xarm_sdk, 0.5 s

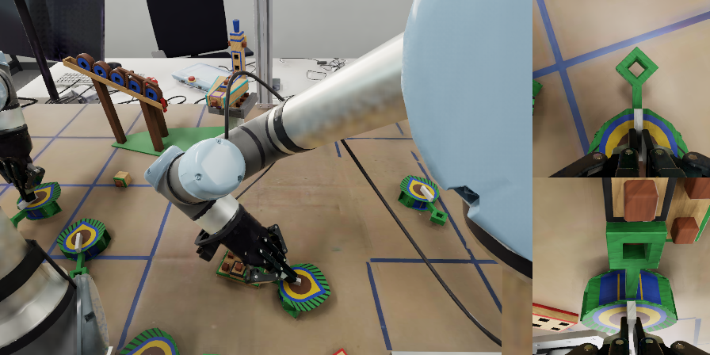R 237 -68 63, -22 -68 -70, 95 -31 0, 7. L 427 547 83, -24 8 -97, 32 95 -1, 7. Camera -67 -31 587, 74 2 -67, 2 -100 -1
right.set_servo_cartesian([236.7, -67.8, 63.4, 179.9, 45.7, 72.0])
right.set_gripper_position(65)
left.set_servo_cartesian([427.0, 546.5, 83.0, -179.7, -14.8, 161.2])
left.set_gripper_position(65)

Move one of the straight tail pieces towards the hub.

right.set_servo_cartesian([236.7, -68.8, 57.6, 179.8, 45.8, 71.8])
right.set_gripper_position(2)
left.set_servo_cartesian([427.2, 546.6, 83.1, -179.7, -14.7, 161.3])
left.set_gripper_position(2)
